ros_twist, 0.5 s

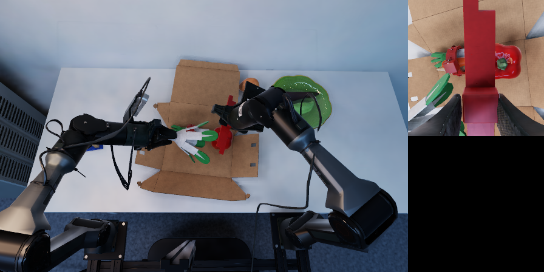R 287 -86 228, 24 27 -93, -26 -91 -33, 30. L 245 79 225, 15 -82 -56, -16 54 -83, 24. Camera -2 -2 863, 36 -2 -93, -1 -100 2

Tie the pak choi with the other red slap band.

right_twist: {linear: {x: -0.046, y: 0.055, z: 0.031}, angular: {x: 0.05, y: -0.03, z: 0.30}}
right_gripper: {position: 0.000}
left_twist: {linear: {x: 0.005, y: -0.011, z: -0.014}, angular: {x: -0.03, y: -0.05, z: -0.02}}
left_gripper: {position: 0.000}
